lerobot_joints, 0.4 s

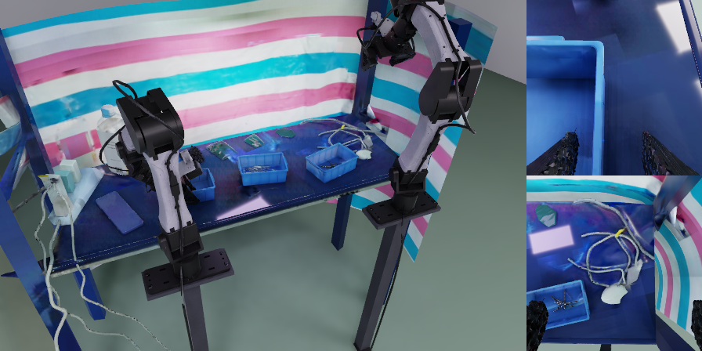R joints -13 76 99 -83 -7 -11, 277 -350 310, 51 2 -86, 0 -100 -2, 94. L joints 10 97 47 -52 43 108, 227 234 32, -4 -70 -72, -100 6 0, 43. Camera -679 386 842, 72 -29 -63, -37 -93 1
{"right_j1.pos": -13.1, "right_j2.pos": 76.1, "right_j3.pos": 99.0, "right_j4.pos": -83.2, "right_j5.pos": -7.1, "right_j6.pos": -11.4, "right_grip.pos": 100, "left_j1.pos": 10.4, "left_j2.pos": 97.0, "left_j3.pos": 46.8, "left_j4.pos": -52.2, "left_j5.pos": 42.5, "left_j6.pos": 108.1, "left_grip.pos": 45}

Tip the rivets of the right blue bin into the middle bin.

{"right_j1.pos": -13.1, "right_j2.pos": 76.1, "right_j3.pos": 99.0, "right_j4.pos": -83.2, "right_j5.pos": -7.1, "right_j6.pos": -11.4, "right_grip.pos": 100, "left_j1.pos": 6.5, "left_j2.pos": 84.3, "left_j3.pos": 66.2, "left_j4.pos": -77.9, "left_j5.pos": 36.8, "left_j6.pos": 101.6, "left_grip.pos": 47}
